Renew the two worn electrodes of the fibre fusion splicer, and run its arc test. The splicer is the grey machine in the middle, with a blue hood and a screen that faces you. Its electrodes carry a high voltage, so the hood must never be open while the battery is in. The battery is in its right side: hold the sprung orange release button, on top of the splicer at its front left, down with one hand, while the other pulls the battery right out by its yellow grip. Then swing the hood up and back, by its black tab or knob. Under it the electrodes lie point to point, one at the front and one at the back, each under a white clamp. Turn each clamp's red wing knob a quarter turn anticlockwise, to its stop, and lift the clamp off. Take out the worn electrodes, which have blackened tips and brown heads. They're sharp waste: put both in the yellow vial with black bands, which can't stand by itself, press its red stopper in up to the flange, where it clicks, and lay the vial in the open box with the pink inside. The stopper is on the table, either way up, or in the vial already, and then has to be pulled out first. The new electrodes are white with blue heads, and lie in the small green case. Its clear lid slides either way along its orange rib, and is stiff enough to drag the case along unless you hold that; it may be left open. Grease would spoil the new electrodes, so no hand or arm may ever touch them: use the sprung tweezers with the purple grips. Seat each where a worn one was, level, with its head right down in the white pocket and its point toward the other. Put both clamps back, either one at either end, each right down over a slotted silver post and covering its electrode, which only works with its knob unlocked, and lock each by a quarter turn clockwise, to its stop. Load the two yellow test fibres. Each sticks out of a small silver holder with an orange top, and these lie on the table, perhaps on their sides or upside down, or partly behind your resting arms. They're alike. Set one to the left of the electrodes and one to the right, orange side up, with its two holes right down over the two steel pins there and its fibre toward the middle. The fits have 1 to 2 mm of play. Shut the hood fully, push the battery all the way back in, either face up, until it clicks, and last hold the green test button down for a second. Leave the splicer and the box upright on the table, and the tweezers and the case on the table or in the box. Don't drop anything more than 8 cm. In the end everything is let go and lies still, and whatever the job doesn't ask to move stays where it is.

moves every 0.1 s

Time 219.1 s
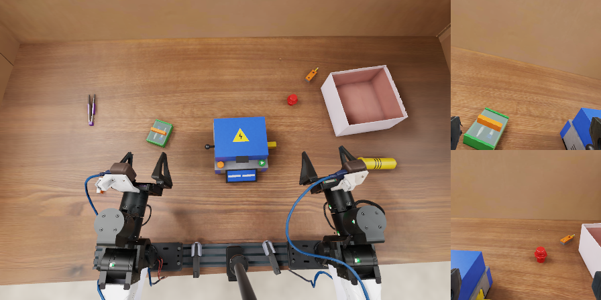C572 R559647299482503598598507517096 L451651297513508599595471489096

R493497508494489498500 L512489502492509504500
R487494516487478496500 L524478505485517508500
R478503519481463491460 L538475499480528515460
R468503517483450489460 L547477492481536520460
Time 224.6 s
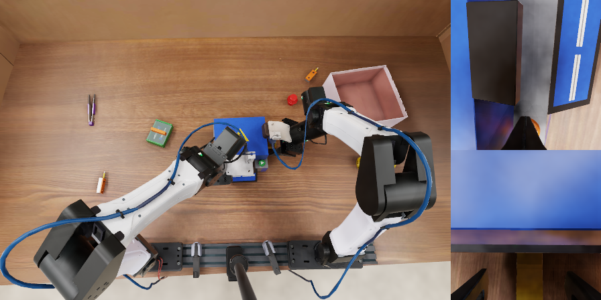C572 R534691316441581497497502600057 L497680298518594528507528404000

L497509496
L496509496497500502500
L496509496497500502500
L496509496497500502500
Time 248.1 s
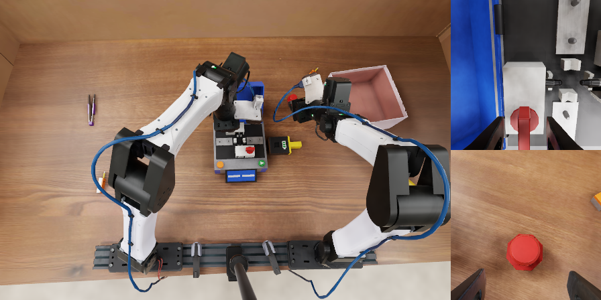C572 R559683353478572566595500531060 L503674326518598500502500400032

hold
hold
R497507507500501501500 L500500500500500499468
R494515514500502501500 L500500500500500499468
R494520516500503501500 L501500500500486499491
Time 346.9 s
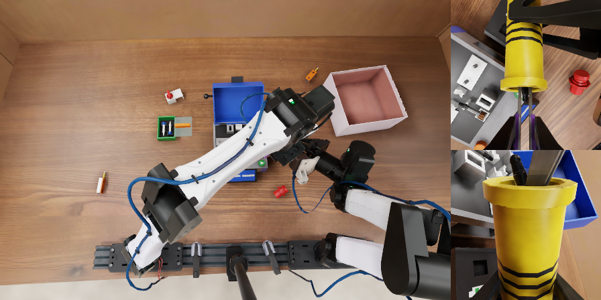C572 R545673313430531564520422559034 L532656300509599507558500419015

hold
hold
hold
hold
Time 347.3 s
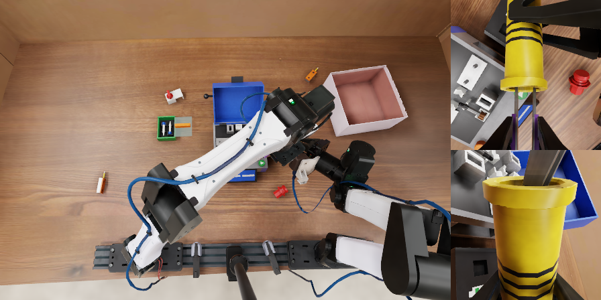C572 R545673313430531564520422559034 L532656300509599507558500419019

hold
L498497499500499500500
L497493498501499499500
L496489497
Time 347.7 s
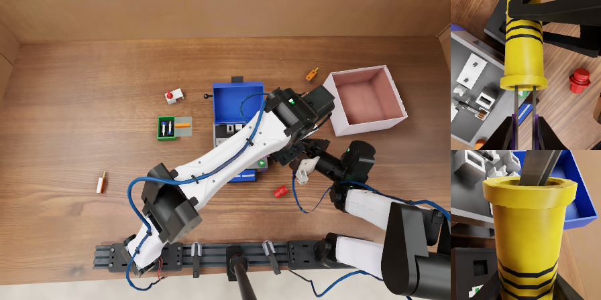C572 R545673313430531564520422559034 L531656300509599507558500419019

L494486495502499498500
L491484493
L488482491502499497500
L484478488502500497500
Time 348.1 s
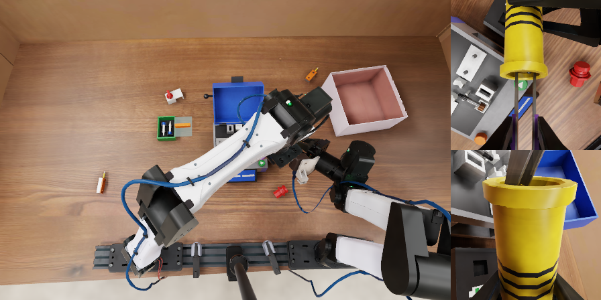C572 R545673313430531564520422559034 L529655298508600506558500419019

L482476487502500497500
L482476487502499497500
L482478486502499497500
L484482488
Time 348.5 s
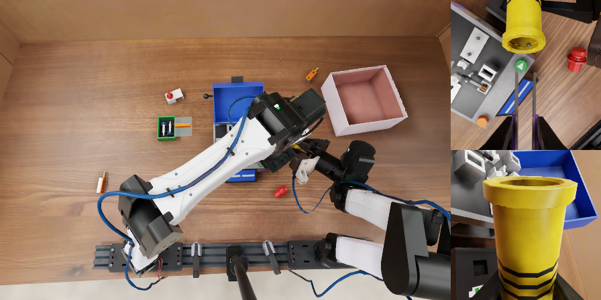C572 R545673313430531564520422559034 L524650295509599507558500419019

L487485490
L486484499502489498500
L483482505503479497500
L479496513505464496500
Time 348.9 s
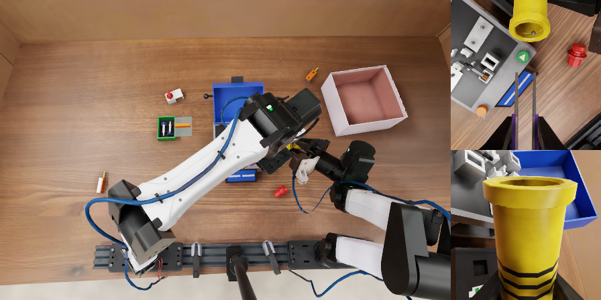C572 R545673313430531564520422559034 L521648294510599508565500424019

L476511517507452495500
L475523520508445496500
L473529520507441498500
L475528518508444499500
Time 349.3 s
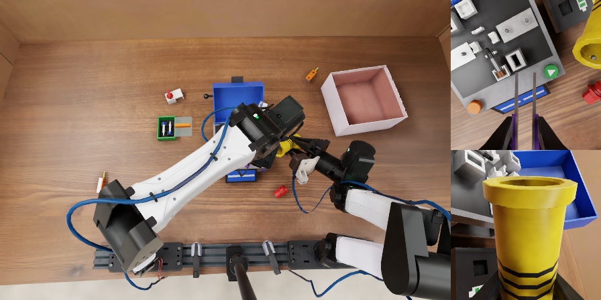C572 R545673313430531564520422559034 L516658298505598517593501464019

L477527516509447499500
L483521512508463499500
L488518508506476499500
L491509506505487499500
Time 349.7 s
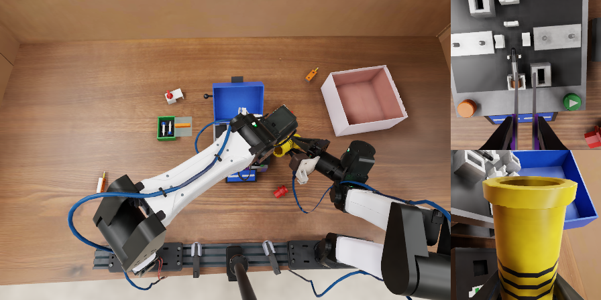C572 R545673313430531564520422559034 L513666300499598522600501496019

L492503505504492500500
L493498505504494500500
L494497505504495500500
L494497505504496500500
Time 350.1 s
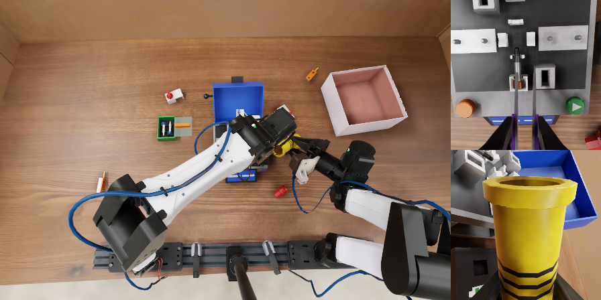C572 R545673313430531564520422559034 L513667300499598522600501499019

L494497505504496500500
L495496504503497500500
L497495503503498500500
L499495502
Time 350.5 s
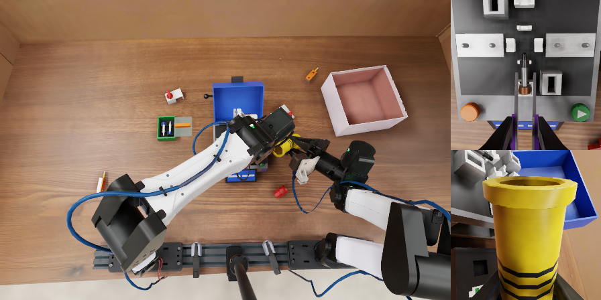C572 R545673313430531564520422559034 L512667301497597525600502502019

L500496501
hold
hold
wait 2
L500507500
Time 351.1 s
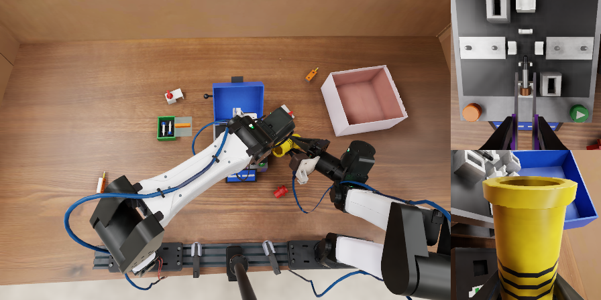C572 R545673313430531564520422559034 L511667302498597526600502503019

L499514500
L498516499
L498514499
L499509500
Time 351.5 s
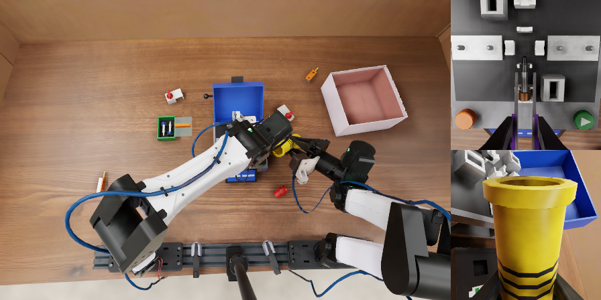C572 R545673313430531564520422559034 L511670302498596526600501503019

L499508500
L499507500
L499505500
L499505500
